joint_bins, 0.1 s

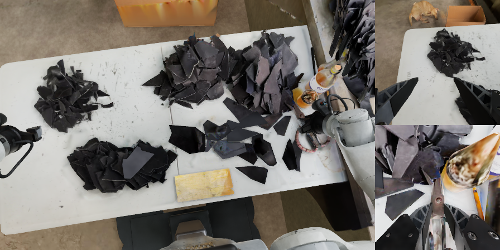R joints -115 -25 97 -89 42 42 24, 350 -468 12, 40 11 -91, 27 -96 0, 22. L joints -26 0 43 -97 -90 41 4, 431 453 144, 49 -4 -87, -9 -100 0, 78. Camera 158 -10 987, 24 -4 -97, -16 -99 0

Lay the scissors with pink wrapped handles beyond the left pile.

128 128 128 128 128 128 128 0 128 128 128 128 128 128 128 252
